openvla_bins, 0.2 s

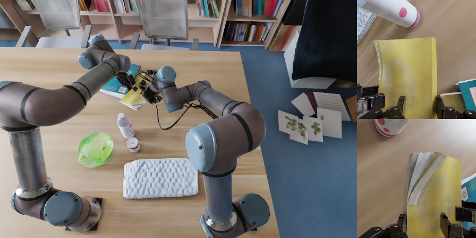R -179 -129 1116, -43 19 88, -70 -68 -20, 56. L -260 -170 1144, 45 70 56, -70 -12 71, 47. Camera 1037, 2 -50 -86

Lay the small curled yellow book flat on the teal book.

124 124 130 128 126 124 159 124 125 130 129 126 125 135
